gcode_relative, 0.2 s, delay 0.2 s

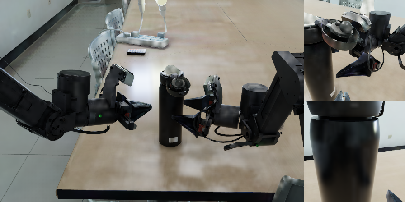R 457 -59 104, 23 97 -1, 97 -23 -2, 89. L 347 27 164, 54 -82 -17, -83 -55 2, 0. Camera -333 -47 536, 89 8 -46, 9 -100 0

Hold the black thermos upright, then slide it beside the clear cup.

T1 G91 G1 X2.6 Y5.8 Z0.4 A0.3 B0.3 C1.2 S88.8
